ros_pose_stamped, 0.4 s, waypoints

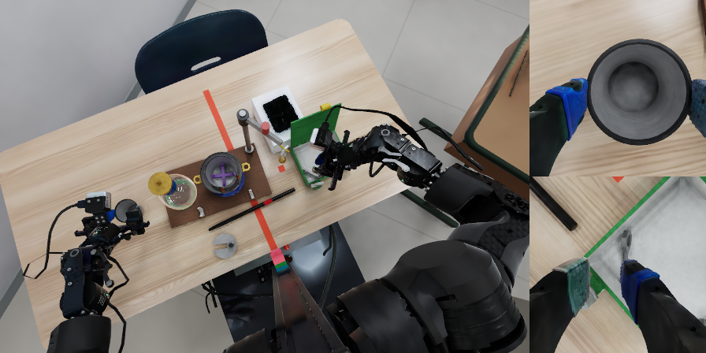R 240 -192 96, 19 48 -86, 70 -68 -23, 18. L 336 311 79, 54 -16 -83, -28 -96 0, 62. Camera 144 1 770, 18 -8 -98, -41 -91 0
right_pose: {position: {x: 0.2397, y: -0.1922, z: 0.0961}, orientation: {x: -0.898, y: -0.349, z: -0.182, w: 0.197}}
right_gripper: {position: 0.0181}
left_pose: {position: {x: 0.3358, y: 0.3108, z: 0.0795}, orientation: {x: 0.946, y: -0.136, z: 0.292, w: 0.040}}
left_gripper: {position: 0.0617}

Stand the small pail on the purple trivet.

right_pose: {position: {x: 0.2423, y: -0.2002, z: 0.0614}, orientation: {x: -0.914, y: -0.360, z: -0.054, w: 0.179}}
left_pose: {position: {x: 0.3357, y: 0.3108, z: 0.0794}, orientation: {x: 0.946, y: -0.136, z: 0.292, w: 0.041}}
left_gripper: {position: 0.0400}
